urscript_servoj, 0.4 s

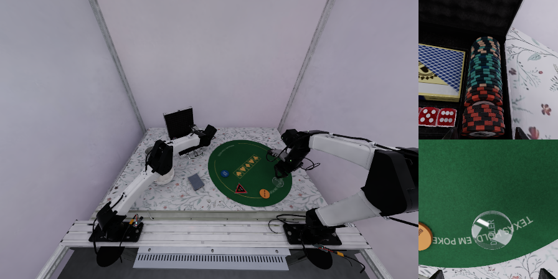R joints 8 81 57 -62 -3 -23, 239 -360 91, 6 4 -100, 51 -86 -1, 79. L joints -40 160 144 -39 -49 -62, 564 101 46, 77 34 -53, 52 -83 22, 47. Camera -162 2 651, 77 2 -64, 1 -100 -1
servoj([0.1408, 1.4205, 0.9905, -1.0818, -0.0437, -0.3991]) # right
rq_move(42) # right
servoj([-0.6948, 2.7986, 2.5165, -0.6756, -0.8592, -1.0767]) # left
rq_move(128) # left

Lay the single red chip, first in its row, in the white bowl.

rq_move(40) # right
servoj([-0.6847, 2.7978, 2.5036, -0.6668, -0.8206, -1.0620]) # left
rq_move(129) # left
